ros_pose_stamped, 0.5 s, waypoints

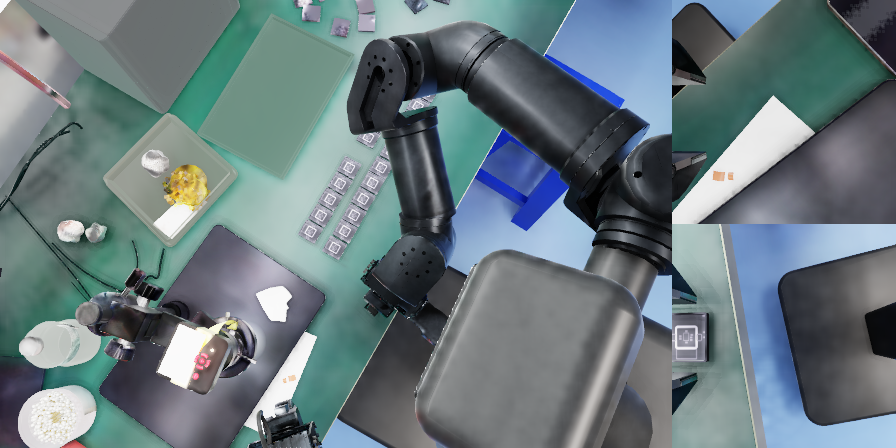R 164 -58 21, 0 -1 -100, 22 97 -1, 51. L 203 224 93, 0 0 -100, 73 -68 0, 52. Camera 225 26 1009, 9 -16 -98, -88 -47 0
right_pose: {position: {x: 0.1642, y: -0.0583, z: 0.0213}, orientation: {x: 0.113, y: 0.994, z: -0.003, w: 0.000}}
right_gripper: {position: 0.0515}
left_pose: {position: {x: 0.2031, y: 0.2240, z: 0.0931}, orientation: {x: -0.917, y: -0.400, z: -0.001, w: 0.002}}
left_gripper: {position: 0.0519}

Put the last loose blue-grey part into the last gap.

right_pose: {position: {x: 0.1639, y: -0.0580, z: 0.0111}, orientation: {x: 0.113, y: 0.994, z: -0.002, w: 0.000}}
right_gripper: {position: 0.0516}
left_pose: {position: {x: 0.2031, y: 0.2238, z: 0.0933}, orientation: {x: -0.917, y: -0.399, z: -0.001, w: 0.001}}
left_gripper: {position: 0.0523}
